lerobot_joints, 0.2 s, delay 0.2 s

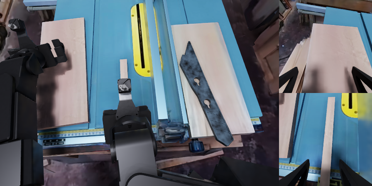R joints -38 -8 77 -81 -31 -70 58, 424 144 70, 59 18 -79, 17 -98 -10, 54. L joints 36 -17 7 47 15 -7 -33, 643 409 46, 80 8 -59, 18 -98 11, 99. Camera 291 102 513, 39 1 -92, 1 -100 -1
{"right_j1.pos": -37.7, "right_j2.pos": -8.2, "right_j3.pos": 77.0, "right_j4.pos": -81.3, "right_j5.pos": -31.3, "right_j6.pos": -69.7, "right_j7.pos": 58.0, "right_grip.pos": 54, "left_j1.pos": 36.1, "left_j2.pos": -17.5, "left_j3.pos": 7.3, "left_j4.pos": 47.2, "left_j5.pos": 15.1, "left_j6.pos": -7.3, "left_j7.pos": -33.0, "left_grip.pos": 99}

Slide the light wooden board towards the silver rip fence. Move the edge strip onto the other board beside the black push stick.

{"right_j1.pos": -36.5, "right_j2.pos": -8.5, "right_j3.pos": 76.5, "right_j4.pos": -79.8, "right_j5.pos": -32.1, "right_j6.pos": -68.7, "right_j7.pos": 55.3, "right_grip.pos": 54, "left_j1.pos": 36.3, "left_j2.pos": -17.4, "left_j3.pos": 7.1, "left_j4.pos": 46.0, "left_j5.pos": 14.9, "left_j6.pos": -7.2, "left_j7.pos": -31.7, "left_grip.pos": 99}
